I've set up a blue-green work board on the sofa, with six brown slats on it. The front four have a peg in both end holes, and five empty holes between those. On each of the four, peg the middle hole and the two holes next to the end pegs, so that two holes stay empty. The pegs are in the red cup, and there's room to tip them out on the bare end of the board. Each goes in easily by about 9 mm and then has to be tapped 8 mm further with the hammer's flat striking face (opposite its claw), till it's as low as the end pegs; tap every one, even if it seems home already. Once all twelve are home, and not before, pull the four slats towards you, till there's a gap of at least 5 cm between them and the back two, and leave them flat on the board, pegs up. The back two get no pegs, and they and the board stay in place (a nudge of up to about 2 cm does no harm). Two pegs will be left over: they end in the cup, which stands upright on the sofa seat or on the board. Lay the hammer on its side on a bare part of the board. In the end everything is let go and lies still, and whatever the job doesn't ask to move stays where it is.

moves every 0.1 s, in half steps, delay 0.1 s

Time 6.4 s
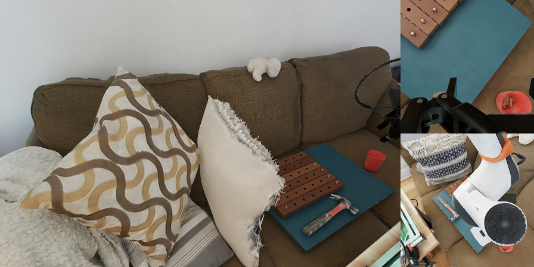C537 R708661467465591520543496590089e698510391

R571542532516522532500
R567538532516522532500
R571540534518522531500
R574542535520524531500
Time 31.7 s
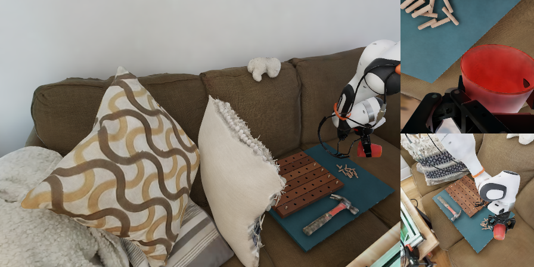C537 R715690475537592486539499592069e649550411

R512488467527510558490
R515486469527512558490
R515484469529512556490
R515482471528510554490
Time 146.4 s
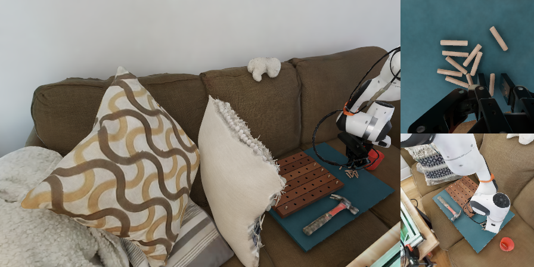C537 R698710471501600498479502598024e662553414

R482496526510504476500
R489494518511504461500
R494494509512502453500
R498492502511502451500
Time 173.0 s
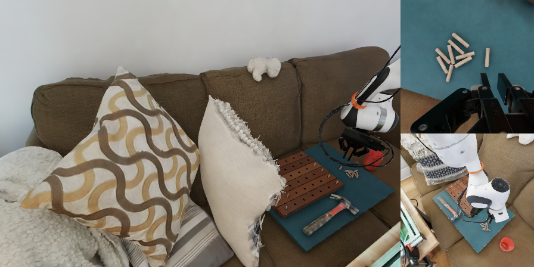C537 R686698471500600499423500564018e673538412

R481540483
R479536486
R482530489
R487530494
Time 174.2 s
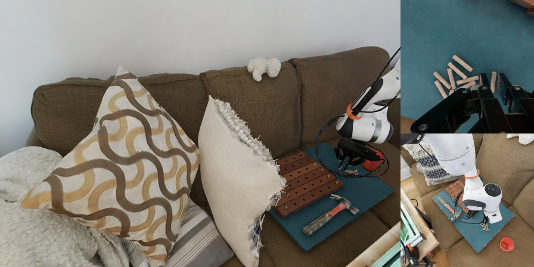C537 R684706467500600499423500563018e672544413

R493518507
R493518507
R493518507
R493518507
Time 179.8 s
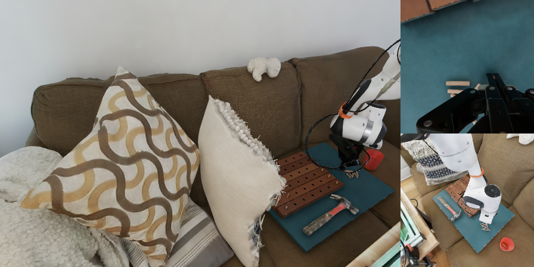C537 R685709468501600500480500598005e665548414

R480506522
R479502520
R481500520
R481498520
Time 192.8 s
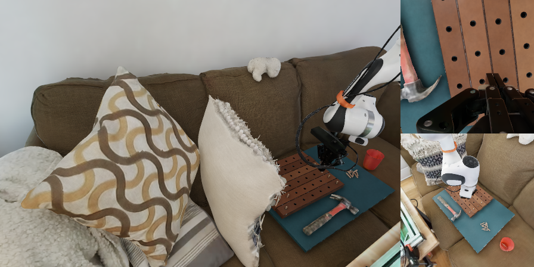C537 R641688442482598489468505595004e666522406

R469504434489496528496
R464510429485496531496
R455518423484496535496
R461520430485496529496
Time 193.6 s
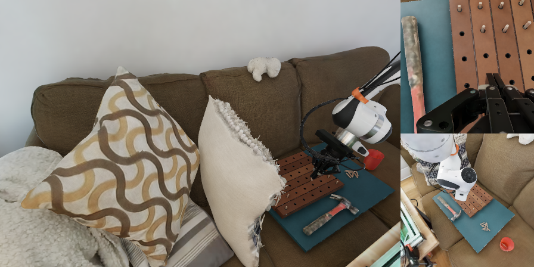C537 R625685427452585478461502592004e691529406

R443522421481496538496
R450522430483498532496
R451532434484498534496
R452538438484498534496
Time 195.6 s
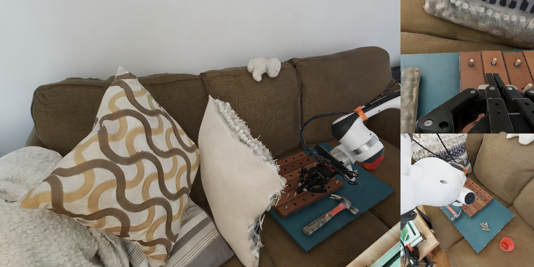C537 R609693415426558467458496591004e707555406

R510536464491498498496
R510536464491498498496
R510538464491498498496
R506534468494498499496
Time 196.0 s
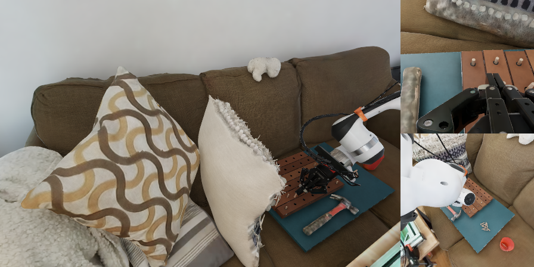C537 R610695413426558466458498591004e707556406

R502526479
R500516488
R501512492
R501510492
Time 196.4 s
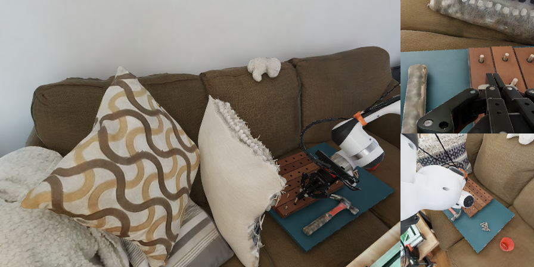C537 R610697412426557466457499591004e707558406

R500510490
R500510490
R499506494
R499504496
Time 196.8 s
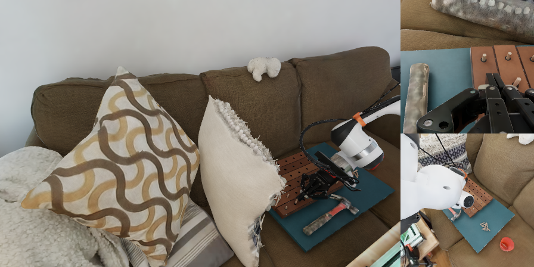C537 R610698411426558465457499590004e706559406

hold
hold
hold
hold
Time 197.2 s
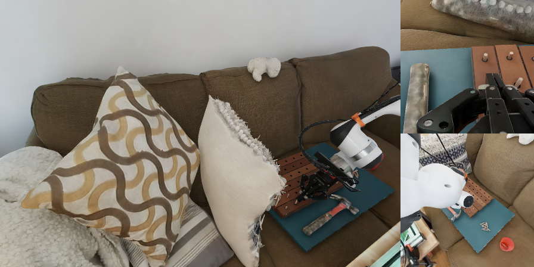C537 R610699411426558465457500590004e705559407

hold
R500500502
hold
hold
hold
R500502500
hold
hold
R500504500
hold
hold
hold
R500502500
hold
R500502500
hold
R500504500
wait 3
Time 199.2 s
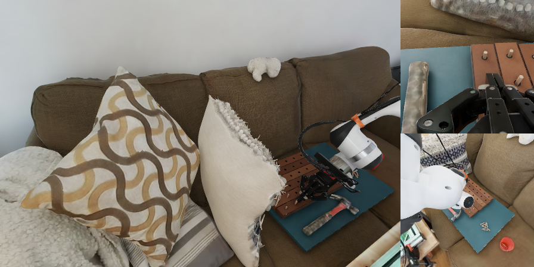C537 R610700411426557465457500590004e706560407

R500502498
R500502498
R500504500
R500506500
R500506500
R500508500
R500508498
R500510498
R500508498
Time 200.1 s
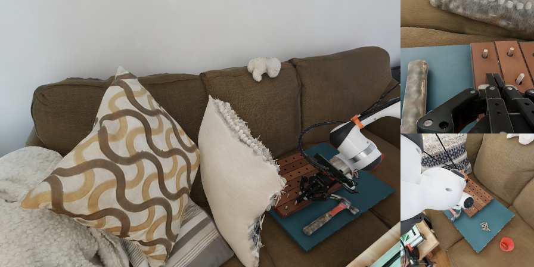C537 R610701411426557465457500591004e706561406

R500506500
hold
hold
hold
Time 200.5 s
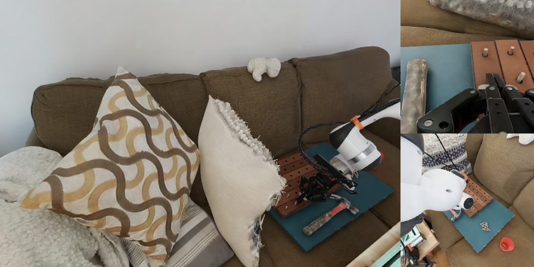C537 R610701411426557465458500591004e705562407

hold
R500502498500496498514
R500500498500498498509
R502500500500498498508
hold
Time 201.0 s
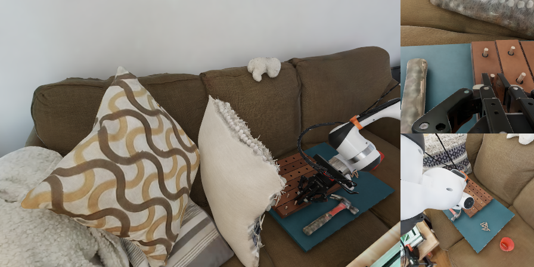C537 R610701411426557465457500590013e705561407

R513476504
R520454509500498498500
R542440521507490495500
R563430531512484490500
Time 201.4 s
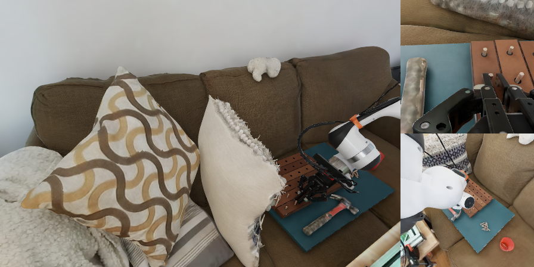C537 R611700412427558464455498589013e705558407

R557438524510486490500
R567444522512482488500
R577452522516478485500
R575462519516476485500
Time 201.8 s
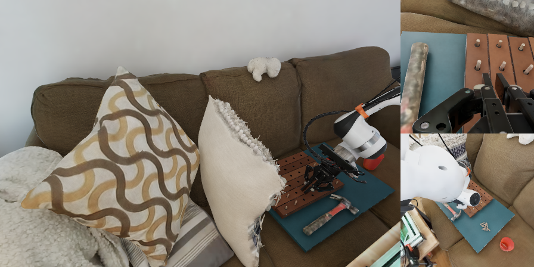C537 R621693420433565463446493584013e704548406

R580466524517474485500
R582470527519470482500
R573474523519474484500
R577480528519472484500
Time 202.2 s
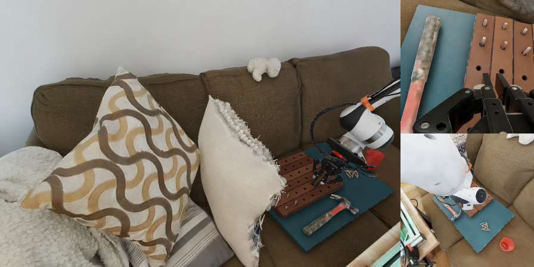C537 R631691425442572462437490577013e702541406

R580484534521470484500
R573488529520472486500
R576492535520472486500
R578494538522470486500
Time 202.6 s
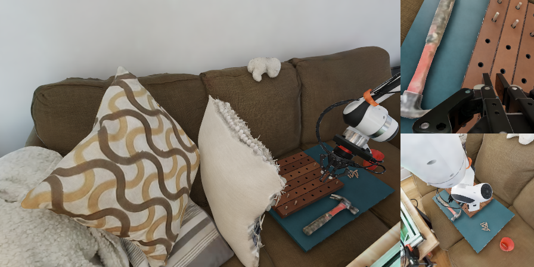C537 R641690431452580463427487567013e699535405

R571494534520474488500
R574494537520474488500
R579496540522472488500e473470499
R570496538520474488500e473474499
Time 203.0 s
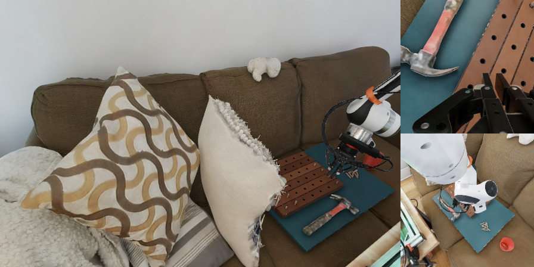C537 R654690438463587466417486553013e696532405

R573498541522472486500
R574498545526470485500
R567500541524474487500
R571500542524474487500
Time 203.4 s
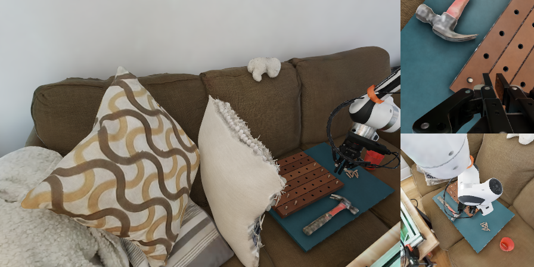C537 R663690444473592470410487541013e694530405

R575500543524472487500
R568500538522476488500
R571500542524474487500
R574500545526472487500
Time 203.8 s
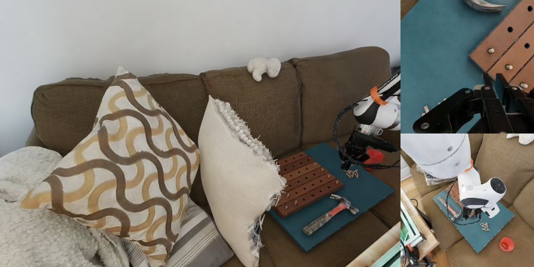C537 R673691450483596477405489528013e693529405

R564500539522474490500
R567500541522474490500
R564502539522474490500
R562502537522476490500
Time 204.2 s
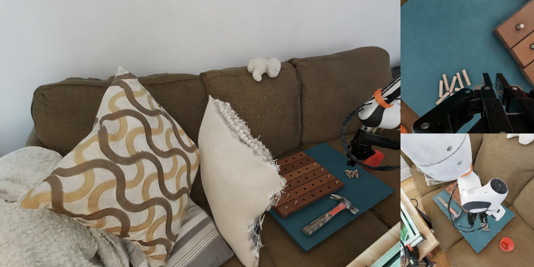C537 R685691458492599487401494513013e692529405

R543502525517482493500
R534504520513484495500
R530504519513486495500
R528506519513486495500
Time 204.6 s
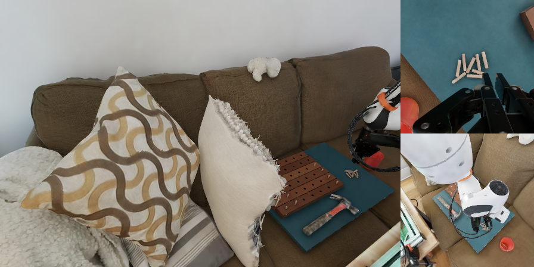C537 R691690461496600492400497505013e692529405

R527508515511488496500
R523508512510490498500
R518510511510490498500
R516512511510492498500
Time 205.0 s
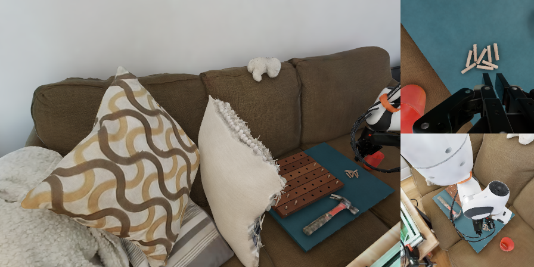C537 R695690464499600496400499500013e692529406

R516512509510492498500
R516514509508492499500
R511514506508494501500
R507514503506496501500
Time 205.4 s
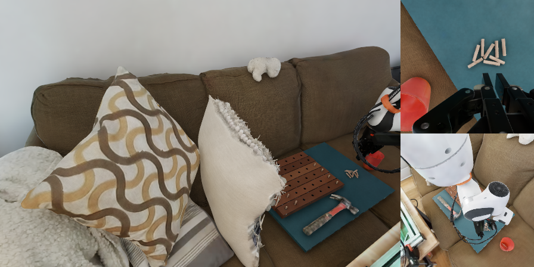C537 R697689465501600498400501498013e692529406

R502516502504496501500
R500516500505496503500
R500516500
R500516498
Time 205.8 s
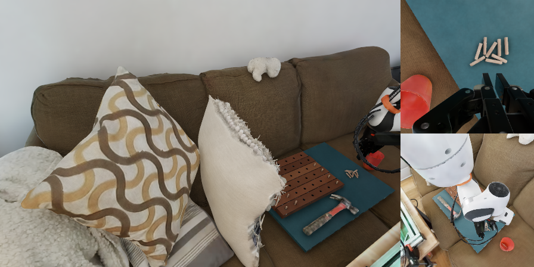C537 R697690465501600499400501496013e692530406

R500514498
R502510498
R502504500
hold
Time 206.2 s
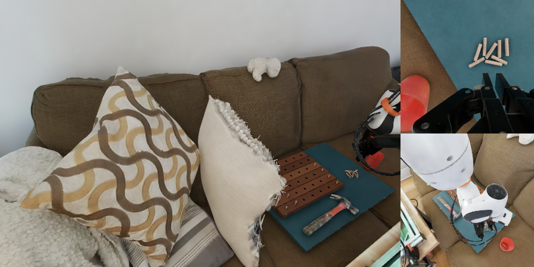C537 R697692465500600500400500495013e693531406

R500496502
R496496503
R494496501
R494498499
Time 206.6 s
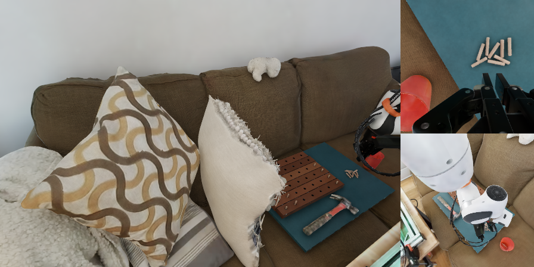C537 R698692465500600500400500495013e694531406

R496498499
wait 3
R501516482
R502534465
R501552451
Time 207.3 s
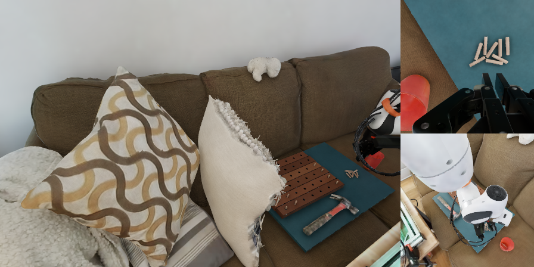C537 R697693465499600500400499496013e694532406

R504562444
R506548456
R507542462501502496500
R506534468
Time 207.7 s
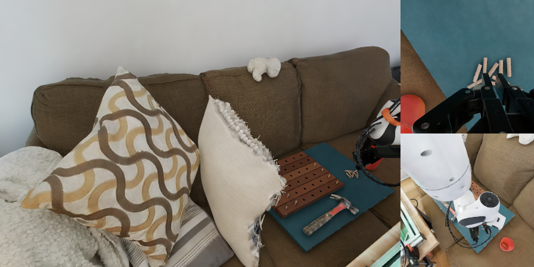C537 R697701457498600499400498496013e695537408

R507530470
R505526473
R505522481
R504520489
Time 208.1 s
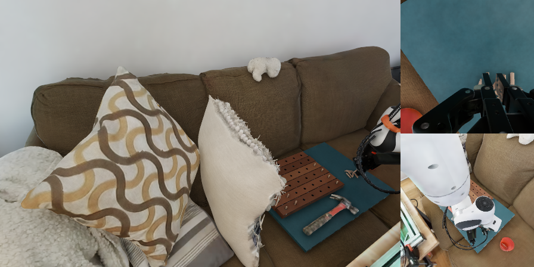C537 R697705454498600500400498496013e695540408

R505514495
R506512497
R506512501
R509512502
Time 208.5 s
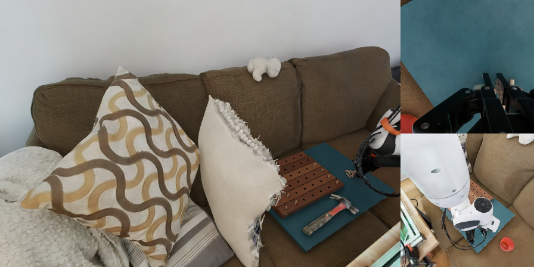C537 R697706453498600499400498495013e695541409

R509512502
R509512504
R509510504
R509510504
